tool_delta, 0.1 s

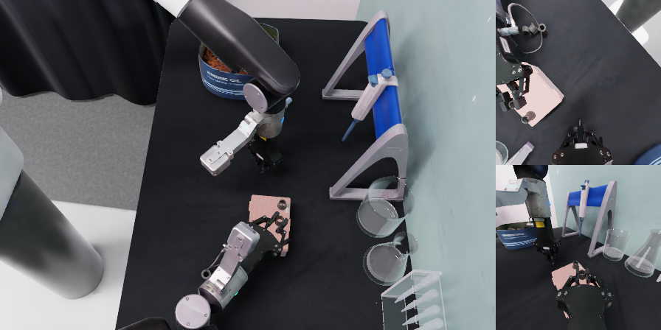R 62 819 315, 62 17 77, 78 0 -63, 15. L 33 842 463, -4 100 -6, -70 1 71, 13. Camera 888, 0 88 48, 100 0 0

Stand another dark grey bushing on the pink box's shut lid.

R500500500500500500485 L502500508500500500499
